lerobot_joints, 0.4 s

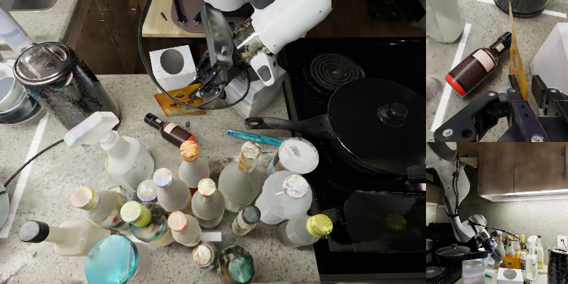R joints 30 20 -27 -123 -49 131 -61, 563 -105 128, 6 -70 -72, -98 -19 9, 23. Camera 936 -54 592, -45 0 -90, 0 100 0
{"j1.pos": 29.8, "j2.pos": 20.0, "j3.pos": -27.3, "j4.pos": -123.5, "j5.pos": -49.4, "j6.pos": 131.0, "j7.pos": -60.5, "grip.pos": 26}

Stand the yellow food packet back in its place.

{"j1.pos": 25.1, "j2.pos": 18.4, "j3.pos": -25.7, "j4.pos": -122.6, "j5.pos": -41.3, "j6.pos": 134.2, "j7.pos": -71.4, "grip.pos": 27}
